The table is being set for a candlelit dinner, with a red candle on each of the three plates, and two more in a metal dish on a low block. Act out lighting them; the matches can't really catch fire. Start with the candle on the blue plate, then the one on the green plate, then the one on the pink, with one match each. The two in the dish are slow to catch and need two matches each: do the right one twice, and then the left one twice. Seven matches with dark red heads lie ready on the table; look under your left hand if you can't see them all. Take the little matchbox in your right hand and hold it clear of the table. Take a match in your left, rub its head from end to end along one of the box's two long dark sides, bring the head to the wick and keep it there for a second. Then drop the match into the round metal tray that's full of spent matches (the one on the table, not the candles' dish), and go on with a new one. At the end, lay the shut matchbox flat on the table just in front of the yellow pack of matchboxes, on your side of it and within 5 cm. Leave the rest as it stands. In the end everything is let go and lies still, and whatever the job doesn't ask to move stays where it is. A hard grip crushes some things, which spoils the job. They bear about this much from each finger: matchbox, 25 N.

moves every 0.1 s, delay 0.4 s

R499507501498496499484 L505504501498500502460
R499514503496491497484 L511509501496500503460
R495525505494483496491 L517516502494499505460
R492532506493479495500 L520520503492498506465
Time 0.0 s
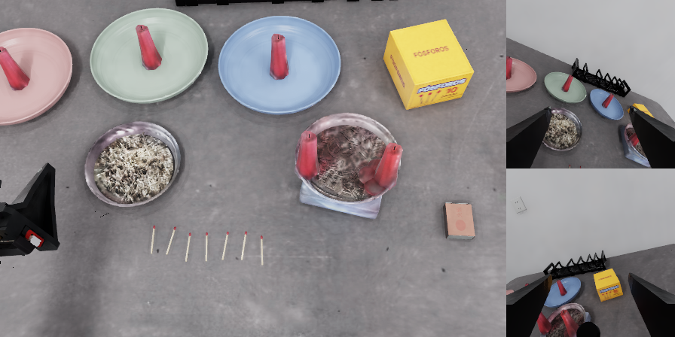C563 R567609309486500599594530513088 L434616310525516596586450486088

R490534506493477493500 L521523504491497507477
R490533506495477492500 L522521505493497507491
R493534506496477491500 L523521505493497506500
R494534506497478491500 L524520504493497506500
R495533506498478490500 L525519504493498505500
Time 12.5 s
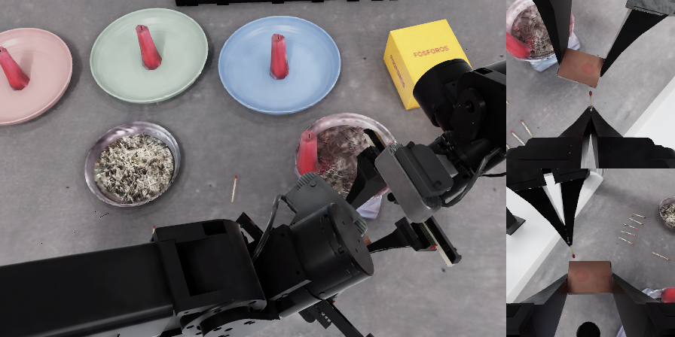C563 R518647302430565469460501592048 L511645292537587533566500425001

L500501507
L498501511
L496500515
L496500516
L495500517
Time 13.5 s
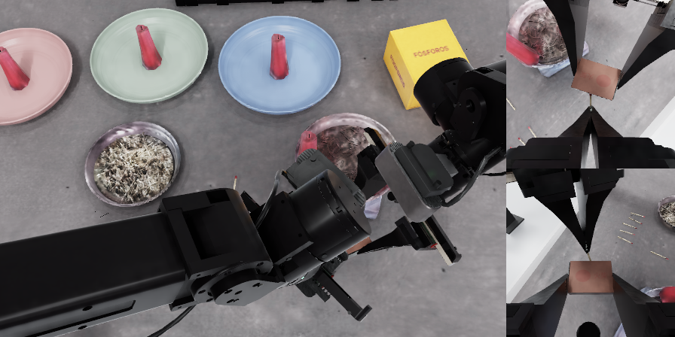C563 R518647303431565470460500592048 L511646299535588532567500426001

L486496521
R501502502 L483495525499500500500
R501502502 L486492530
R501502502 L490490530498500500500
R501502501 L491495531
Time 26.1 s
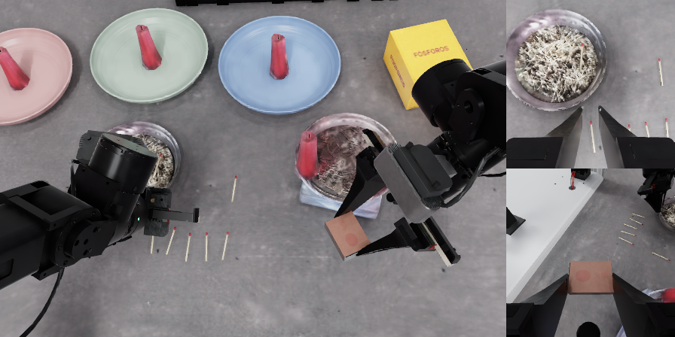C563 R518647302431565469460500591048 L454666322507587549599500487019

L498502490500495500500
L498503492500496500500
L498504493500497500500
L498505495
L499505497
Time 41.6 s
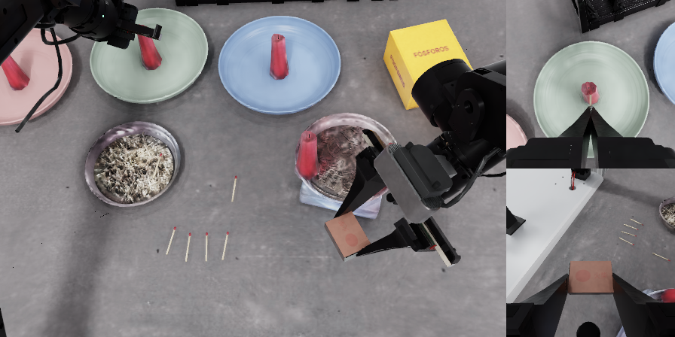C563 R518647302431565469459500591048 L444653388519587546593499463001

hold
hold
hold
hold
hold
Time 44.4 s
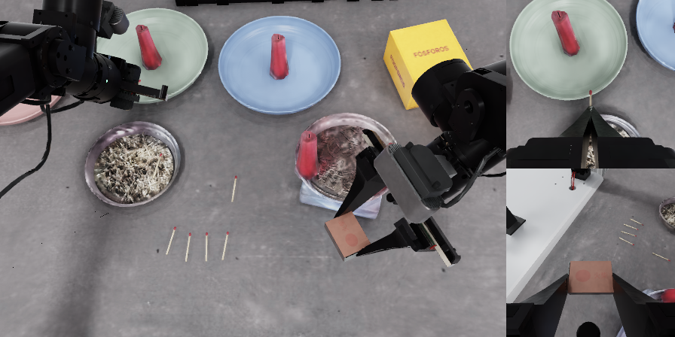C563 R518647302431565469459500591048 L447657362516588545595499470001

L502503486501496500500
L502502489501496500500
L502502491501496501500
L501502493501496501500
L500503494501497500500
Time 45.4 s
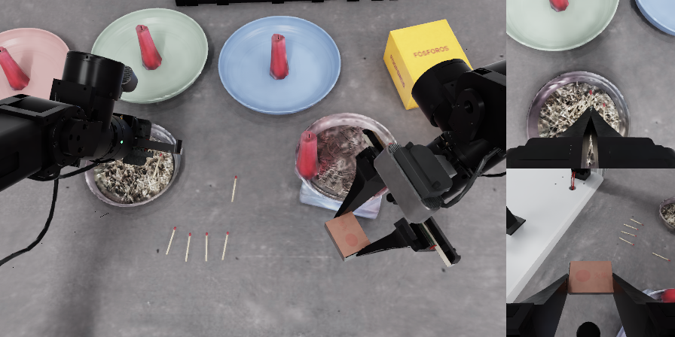C563 R518647302431565469459500591048 L449663345511588546598499479001

L500504501
L499506501
L499505501
L499502501
hold
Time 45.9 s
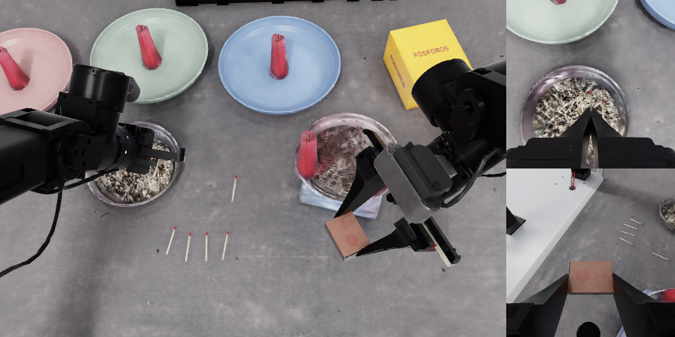C563 R518647302431565469459500591048 L450665344510587548598499480001

hold
hold
hold
hold
hold
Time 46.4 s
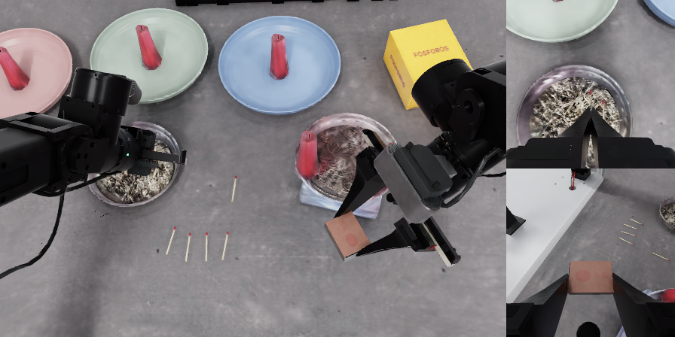C563 R518647302431565469459500591048 L450667344510587548598499480001

hold
L500498500500500500520
L500497500500500500520
L504497498500500500514
L509497496
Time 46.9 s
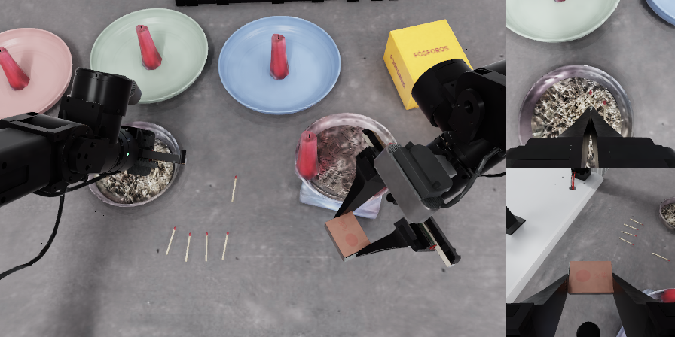C563 R518647302431565469459500591048 L449667344509587548598500481001

L517497494500499499500
L520498492
L526498489500498500500
L530499488500497500500
L533499487500497500500
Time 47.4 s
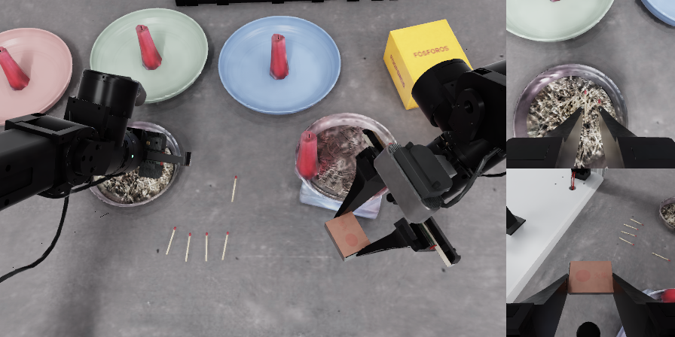C563 R518647302431565469459500591048 L452667343509587548598500481019

L532500487500496500500
L527500489499496500500
L523500491499496500500
L518501493500497501500
L516501493
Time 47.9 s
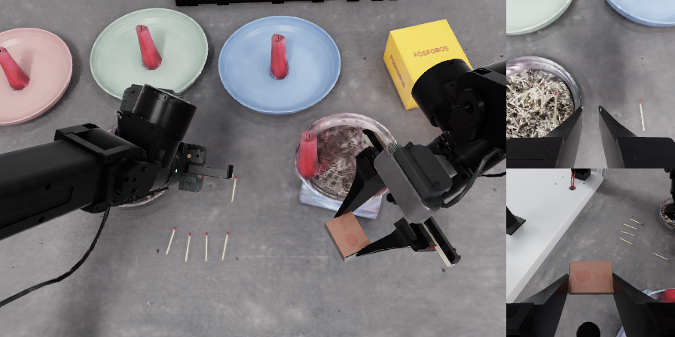C563 R518647302431565469459500591048 L466666338509587548598500482019

L512501494500497501500
L510501496500497500500
L508502497500497501500
L507502497
L506502497500498501500
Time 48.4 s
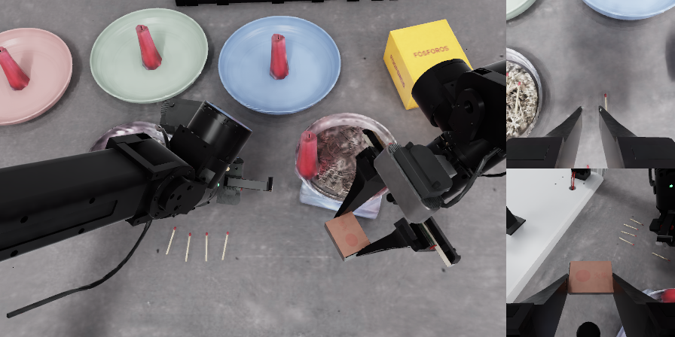C563 R518647302431565469459500591048 L477667333508587548599500485019

L505503498
L503505499
L501506500
L501504501
L500505500
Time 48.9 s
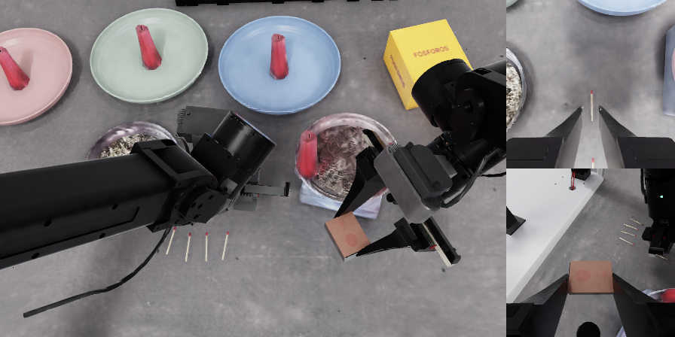C563 R518647302431565469459500591048 L482668331506587549599500488019

L499507500
L498506500
L498503501
L498501501
hold
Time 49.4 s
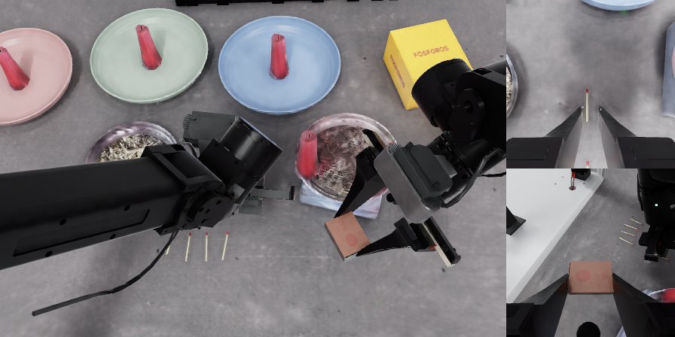C563 R518647302431565469459500591048 L483671331506587549599500488019

L498501500
L498500500
hold
hold
hold
L498503500
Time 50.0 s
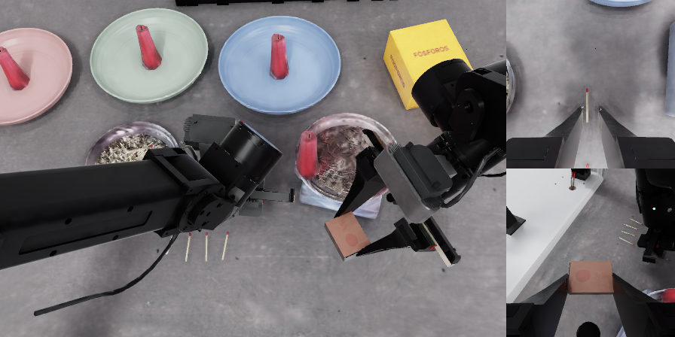C563 R518647302431565469459500591048 L483672331506587549599500488019

L497505501
L498507502
L500507502
L501505501
L501505501
L501506501
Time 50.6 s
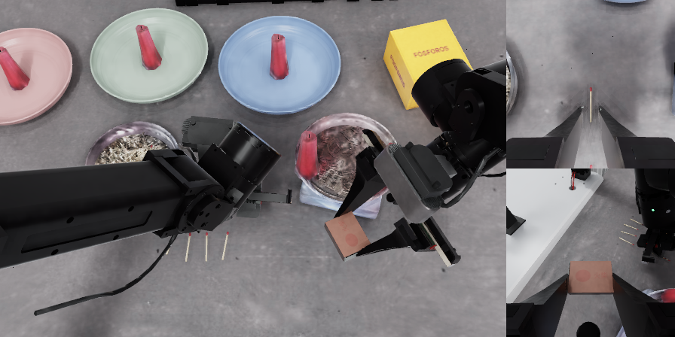C563 R518647302431565469459500591048 L482673331505587548599501489019

L501505501
L501503500
L500503499
L500503498
L500503498
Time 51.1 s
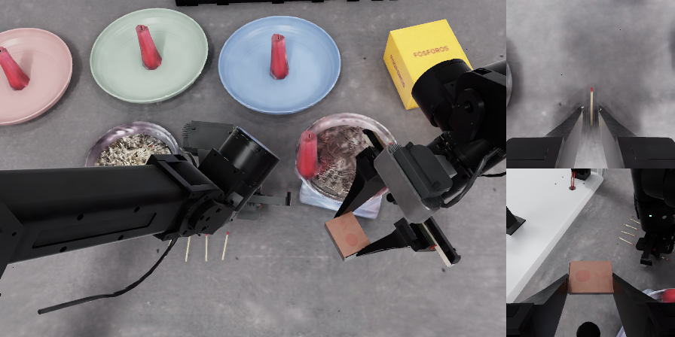C563 R518647302431565469459500591048 L482676332505587549599500489019

L500503498
L500503498
L500503498
L499503498
L499503498499500500480
L500503498498500500480
L498502497498499501492
L498502497
L498497497498502500500
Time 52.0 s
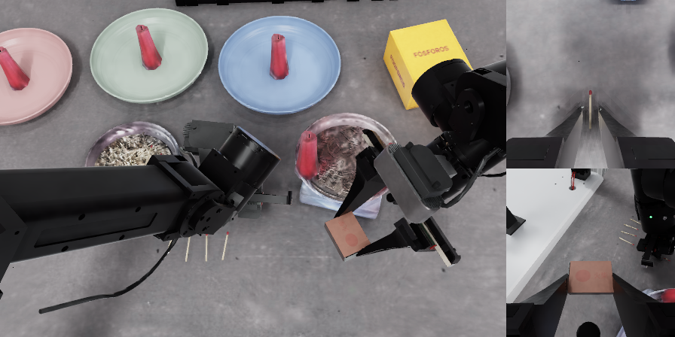C563 R518647302431565469459500591048 L482676332506586550599500489014

L499493497498505501500
L499484496499507501500
L502476498501509500500
L508468494502510498500
L513465487503510498500
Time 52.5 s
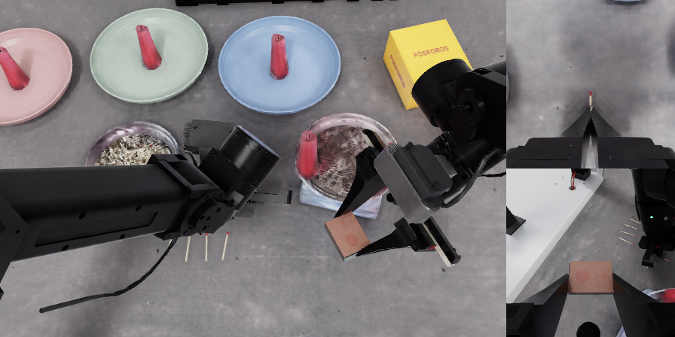C563 R518647302431565469459500591048 L482676332506587549599500488001

L517467479503510498500
L519471476503510498500
L518474475502510499500
L518476473502510499500
L518476473503509498500
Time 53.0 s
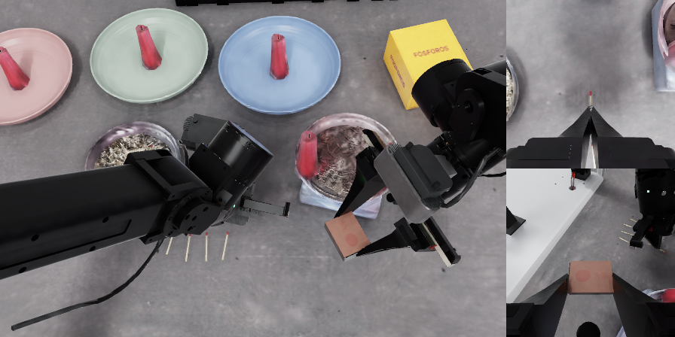C563 R518647302431565469459500591048 L483667325512589545596501474001

L519476473503509497500
L519477474503509497500
L519477474503508498500
L520476476503508497500
L519476477503508497500
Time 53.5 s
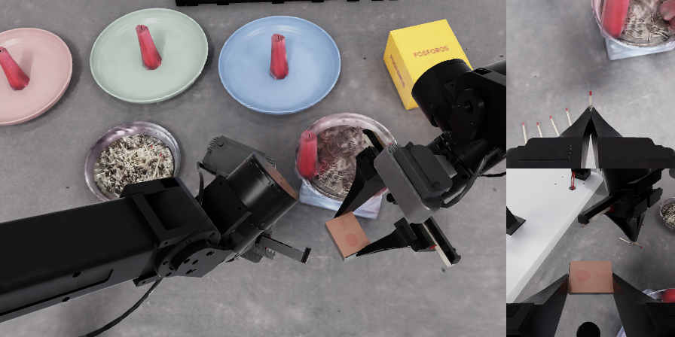C563 R518647302431565469459500591048 L491659310519589542590501457001

L517479482503508497500
L517480485503508497500
L516482489503508497500
L516483491502509496500
L516485494502509496500
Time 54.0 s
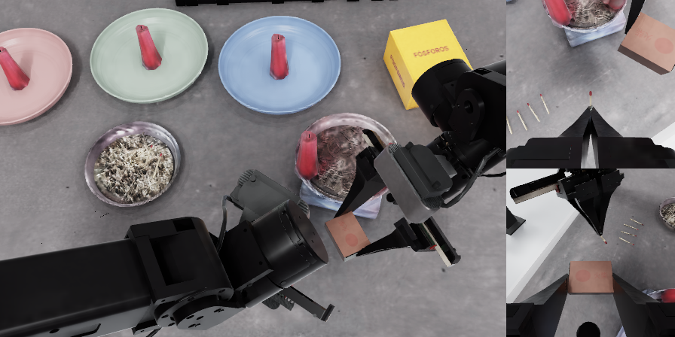C563 R518647302431565469459500591048 L498653296525589538582501442001

L516485497502510496500
L516487500502509496500
L515489502502507497500
L515489505502504497500
L514489506503502496500
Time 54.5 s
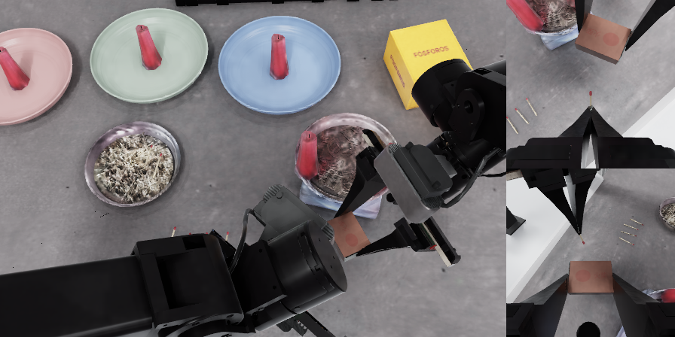C563 R518647302431565469459500591048 L503649290531589534573501432001

L511490505502500496500
L511490506502500496500
L513489507502500496500
L511490506502500496500
L509490504502500496500
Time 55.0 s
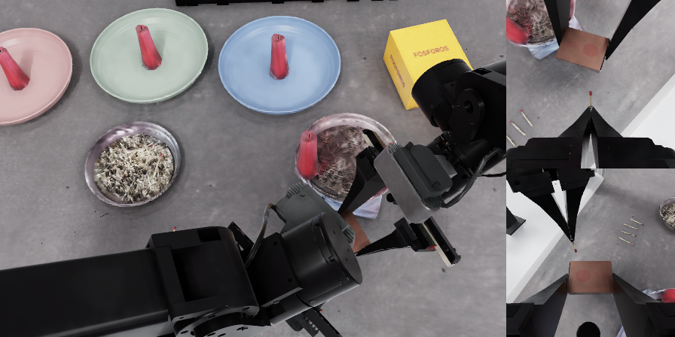C563 R518647302431565469459500591048 L507649290533589531567501426001

L507490504503499496500
L507489504503499496500
L507489504503499496500
L506489504503499496500
L504492503502500497500
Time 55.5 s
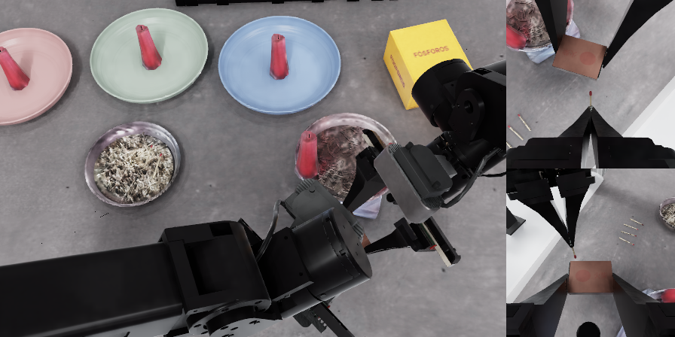C563 R518647302431565469459500591048 L509649291533589530567501425001

L503494502
L502496501
L501498501
hold
hold
hold
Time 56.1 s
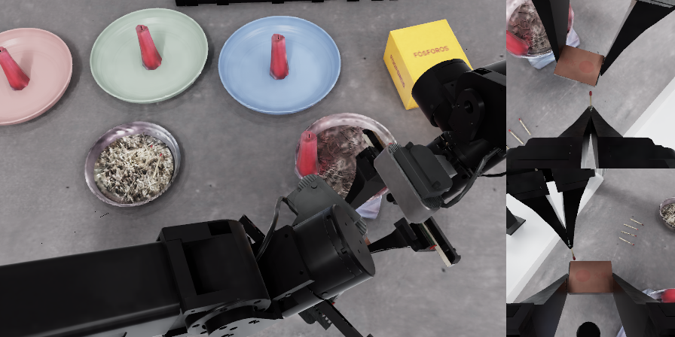C563 R518647302431565469459500591048 L511647292536588532567500426001

L504499502
L508498504
L507500504
L503503502
L500502506
L497502510
L495501514
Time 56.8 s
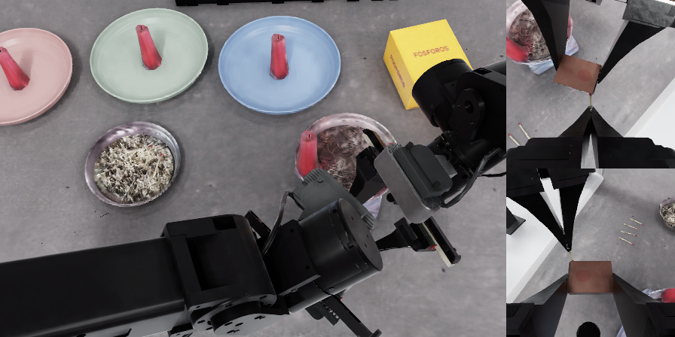C563 R518647302431565469460500592048 L513645293537587533567500426001

L495501515
L495501516
L495501516
L495501516
L495500515
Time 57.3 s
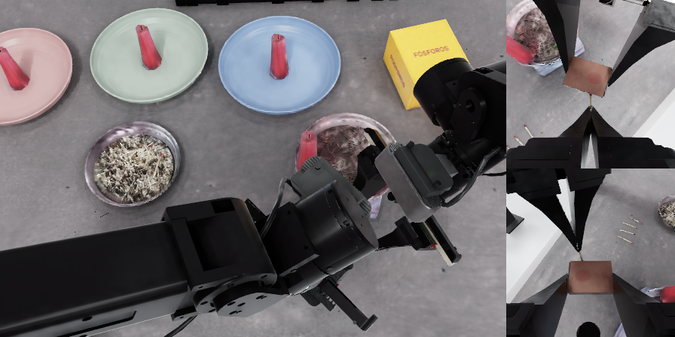C563 R518647303431566470460500592048 L512646297535588532567500426001

L492500515501499499500
L488500514501497499500
R501501501 L479501515500496499500
R501502502 L471503516499495500500
R501502502 L468502516499495500500
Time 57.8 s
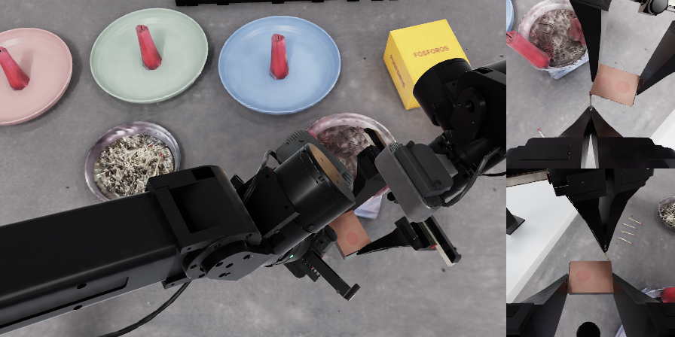C563 R518647302430565469460501592048 L508646304535588532567500426001

R501501502 L468502515499496500500
L469502515499496500500
L468502515499496500500
L468502514498496500500
L469502514498496500500
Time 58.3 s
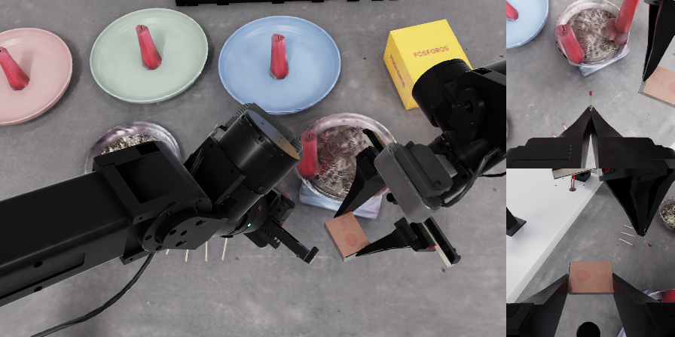C563 R517647302430564469460501591048 L498645312533587537573500432001

L468503513498496500500
L468504513498496500500
L468503513499496500500
L468503513499496500500
L469502514499496500500
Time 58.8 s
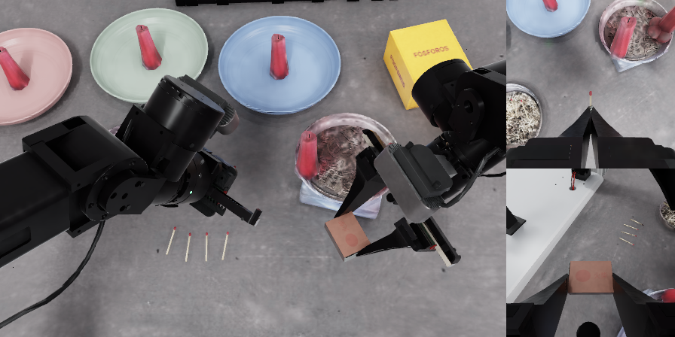C563 R518647302431565469459501591048 L480645322529587540580500441001

L469502514498496499500
L469502513498496499500
L470502513498496499500
L470502514499496499500
L470503514499496499500
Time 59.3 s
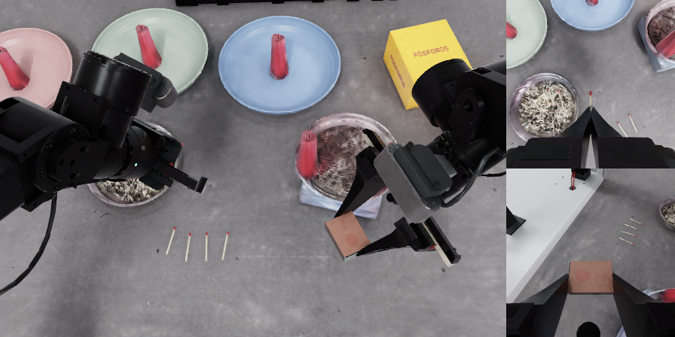C563 R518647302431565469459501591048 L464645330524587543586501449001

L471502515499496499500
L471501516499497499500
L471501516499497499500
L471502515498496499500
L471503515498496498500
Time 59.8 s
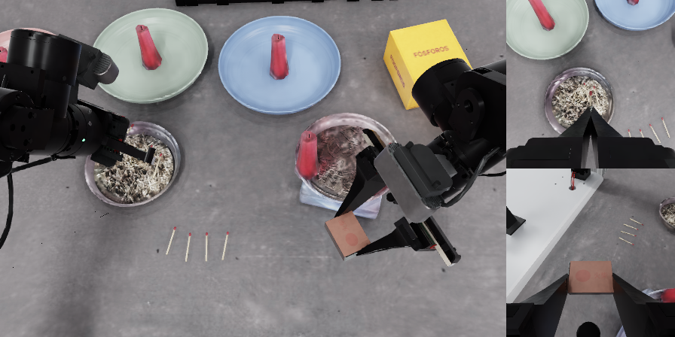C563 R518647302431565469459500591048 L447645338520587545591501459001

L471503515499496498500
L471503515499496498500
L471503515499496498500
L471503516499496498500
L472503515499496499500
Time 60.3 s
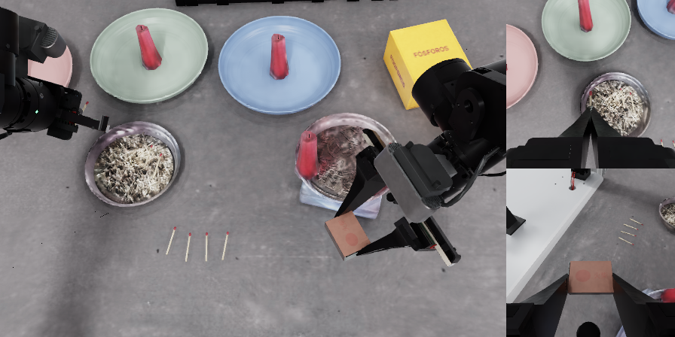C563 R518647302431565469459500591048 L431645347515587547595501468001

L472504516499496498500
L472505516498496498500
L472505516498496498500
L473505515498496498500
L477505513499496498500
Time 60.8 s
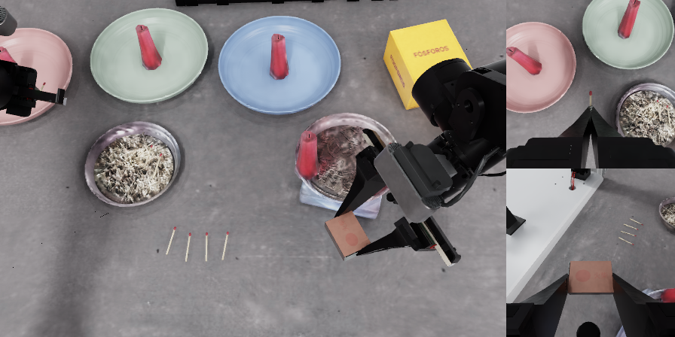C563 R518647302431565469459500591048 L415645356510587549597501477001

L482506512499496498500
L486506510499495497500
L488507509499495497500
L490507507498494498500
L492507507498494498500
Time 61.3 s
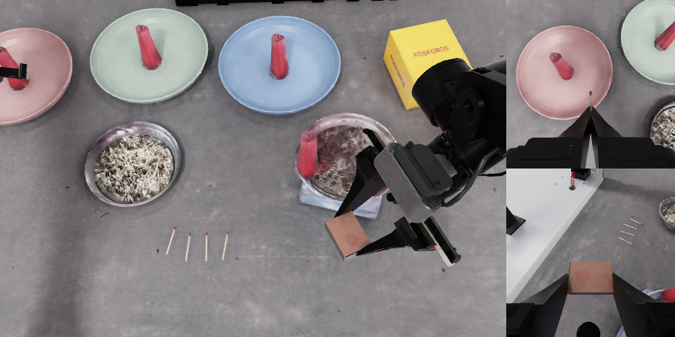C563 R518647302431565469459500591048 L401646365506587549599501486001

L494507506499494498500
L495508504499494498500
L496508506499494498500
L496508507499495498500
L498509506499497498500
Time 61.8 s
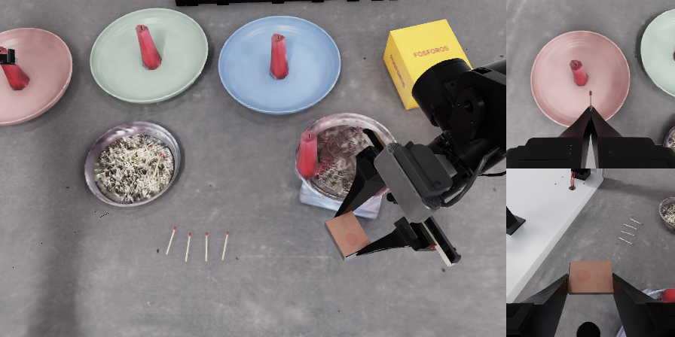C563 R518647302431565469459500591048 L395647369502587550600501494001

L500510506
L501508505
L502508505
L502508505
L502508504
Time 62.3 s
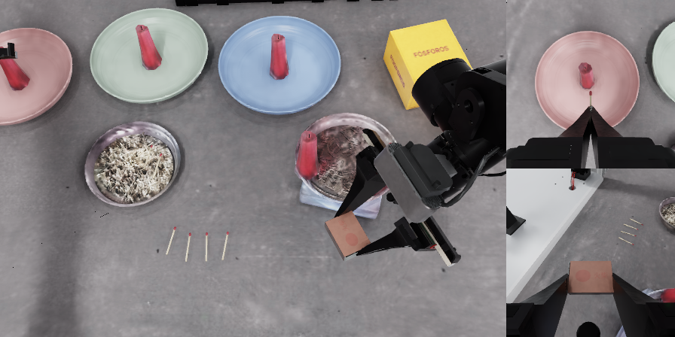C563 R518647302431565469459500591048 L392649372499587549600500501001

L502506502
L503505502
L503504501
L503505501
L502505500
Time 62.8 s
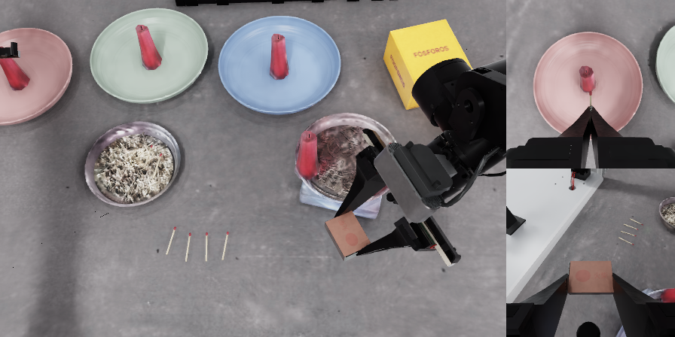C563 R518647302431565469459500591048 L392651374499587549600500502001

L502505500
L502503500
L502502500
L502501500
hold
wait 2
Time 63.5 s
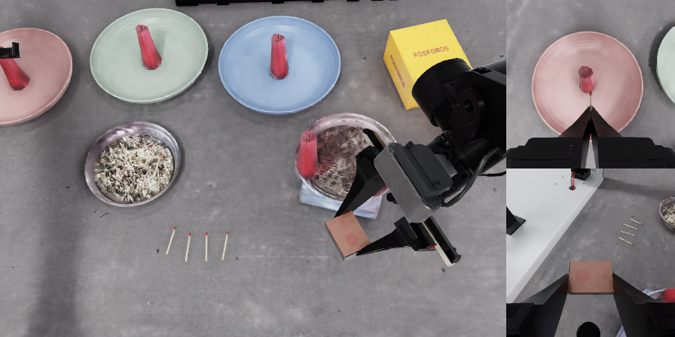C563 R518647302431565469459500591048 L392652374499587549600500502001

hold
L499501503
L497502507
L497502508
L496501506
L496501506
L496501506
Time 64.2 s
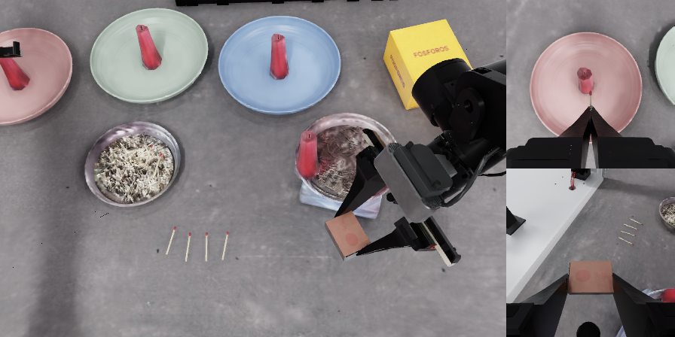C563 R518647302431565469459500591048 L392652375500587549600499502001

L496503505
L496503505
L497505505
L498506504
L498504502
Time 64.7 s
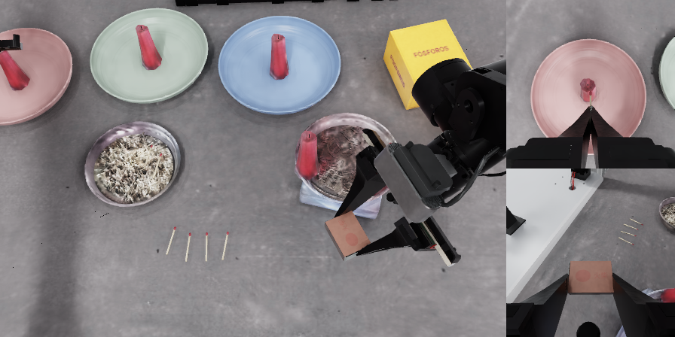C563 R518647302431565469459500591048 L391653379500587549600499502001

L498500502
L499498502
L499499501
hold
hold
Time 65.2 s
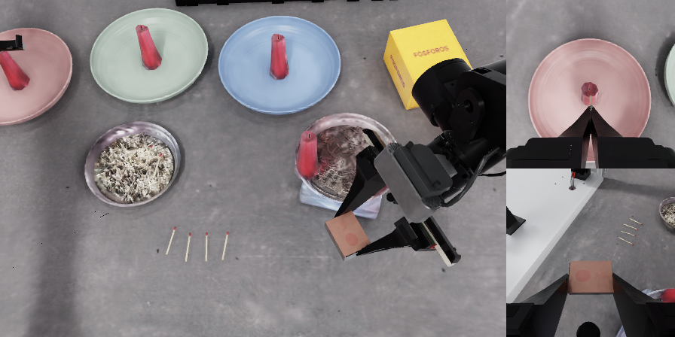C563 R518647302431565469459500591048 L391655380500588548600499502001

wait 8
L499496497
L499491495
L506489489
L513488484
L522494480
L527498479501501501500
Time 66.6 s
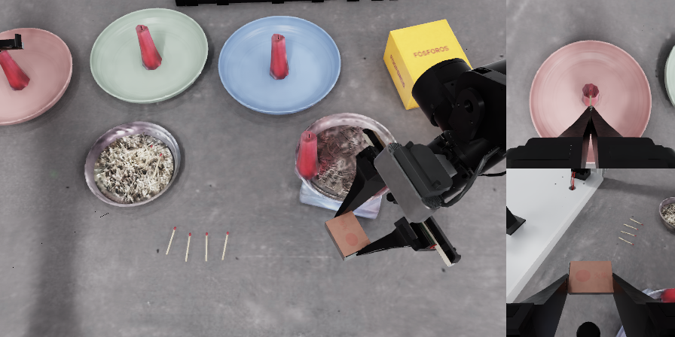C563 R518647302431565469459500591048 L390655380500588548600499502001

L529500479
L528500481
L528501481
L528502481
L528502481
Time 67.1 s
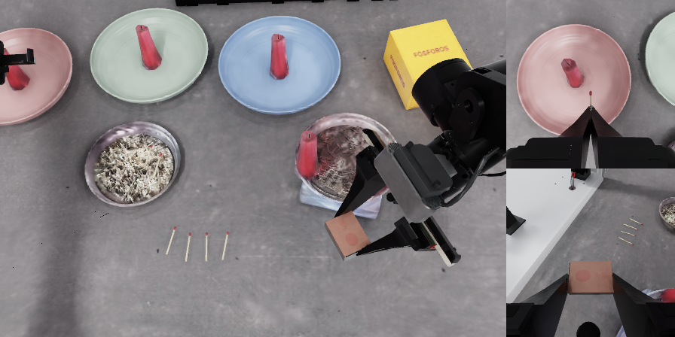C563 R518647302431565469459500591048 L399653371501588547600499500001

L528502481501500500500
L528503480
L528504480
L528504481
L527504481
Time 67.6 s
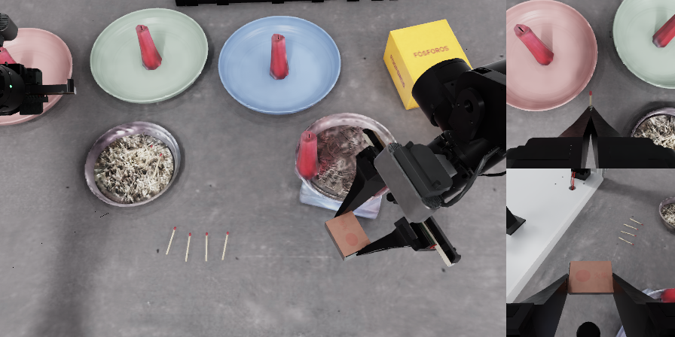C563 R518647302431565469459500591048 L413656360501588548600499500001

L524503483
L521503485502499501500
L517502489
L514502491
L511501493
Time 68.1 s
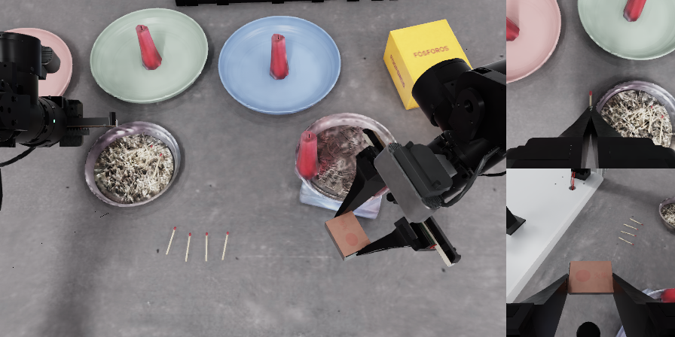C563 R518647302431565469459500591048 L426659350502588547600499498001

L509501493501500500500
L507501495
L506501496
L505502497
L504503497
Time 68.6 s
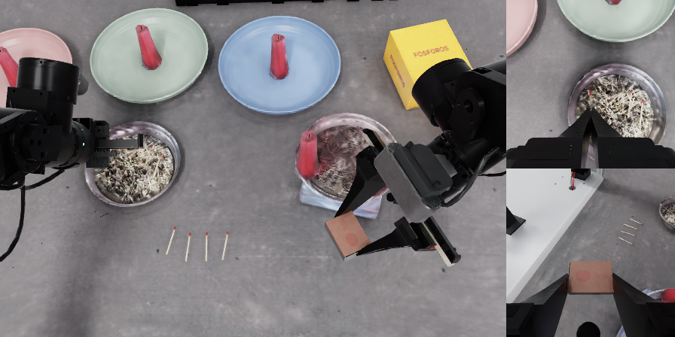C563 R518647302431565469459500591048 L435662343501588548600499498001

L502501498
L501501500
L501502500
L501502500
L500504500
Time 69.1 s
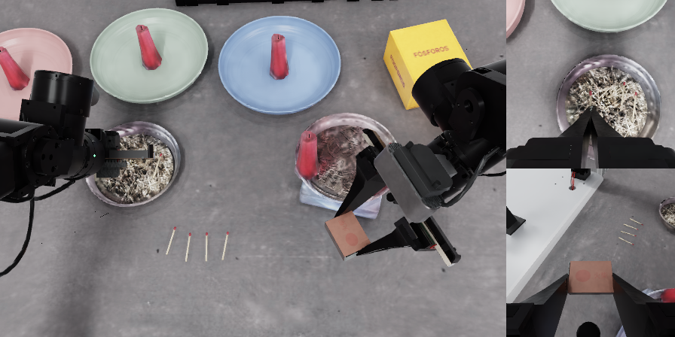C563 R518647302431565469459500591048 L438664341502588547600499498001

L499505501
L499505501
L499501501
hold
hold
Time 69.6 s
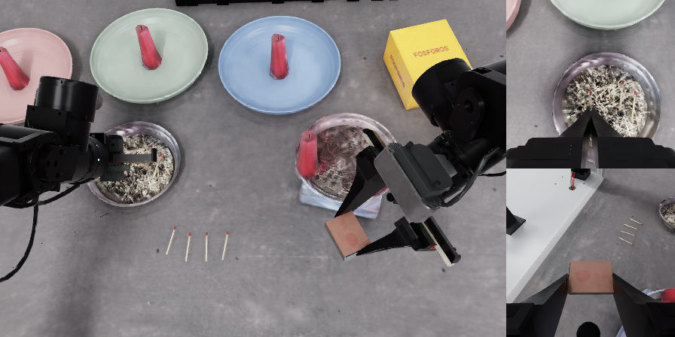C563 R518647302431565469459500591048 L439666341502588548600499498001

hold
hold
hold
hold
hold
hold
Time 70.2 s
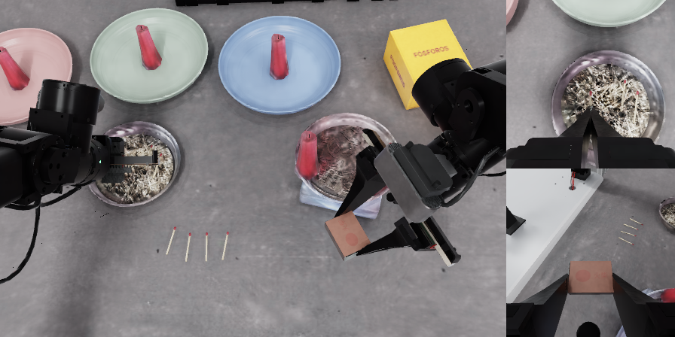C563 R518647302431565469459500591048 L438667341502588548600499498001

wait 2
L500499500500500500520
L500497500500500500520
L503498496500501501514
L506499492
L511500486
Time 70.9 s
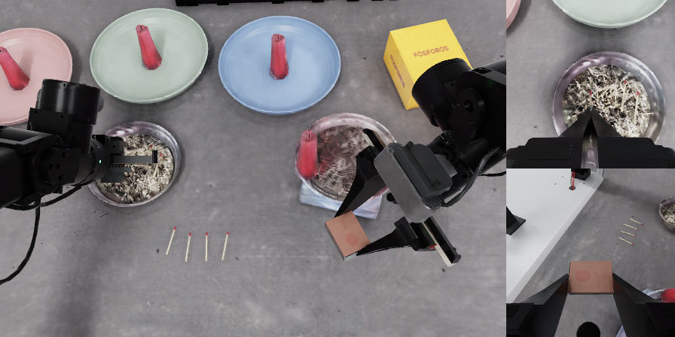C563 R518647302431565469459500591048 L438667341501587548600499498003

L514501482500501500500
L519501477
L522501475
L523500473499500500500
L521501472
